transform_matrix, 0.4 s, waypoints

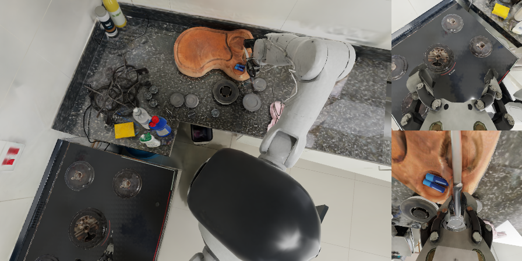R 252 -602 65, 11 -14 -98, -76 -65 0, 19. L 354 447 179, 74 -32 -59, -37 -93 4, 120. Camera 197 -8 1010, 11 -17 -98, -83 -56 0
right matrix: 0.639 -0.761 0.114 0.252 -0.749 -0.649 -0.136 -0.602 0.177 0.001 -0.984 0.065; gripper: 0.019
left matrix: 0.556 -0.374 0.743 0.354 -0.193 -0.927 -0.322 0.447 0.809 0.035 -0.587 0.179; gripper: 0.120

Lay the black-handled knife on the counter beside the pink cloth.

right matrix: 0.639 -0.761 0.115 0.252 -0.749 -0.649 -0.136 -0.601 0.178 0.001 -0.984 0.115; gripper: 0.000
